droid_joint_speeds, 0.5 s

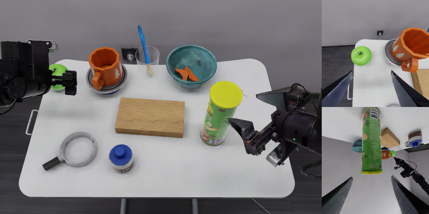R joints 4 47 23 -11 -30 159, 266 -201 221, 66 55 -51, -64 76 0, 87. L joints -4 99 47 8 1 1, 430 267 113, 67 -9 -73, -11 -99 2, 86. Camera -33 -27 708, 53 1 -85, 0 -100 -1

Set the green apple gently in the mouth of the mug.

[0.00, 0.00, 0.00, 0.00, 0.00, 0.00, 0.00, 0.09, 0.13, 0.26, -0.31, -0.02, -0.01, 0.00]
